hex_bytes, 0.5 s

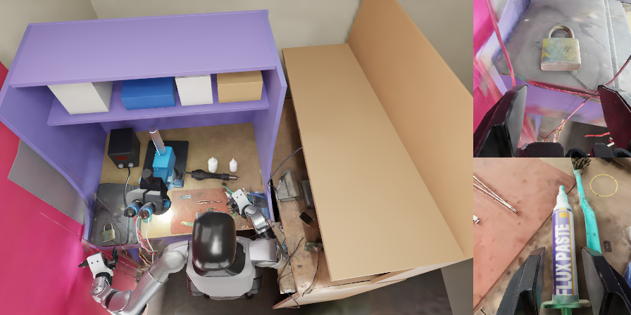R -2 1192 454, -46 68 56, 78 1 63, 28. L -500 1139 231, -23 43 87, 96 0 26, 57. Camera 1204, 0 87 50, 100 0 0

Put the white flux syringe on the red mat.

80580D7F4828805802FFF7F77FD7F78057FB7FC4A2
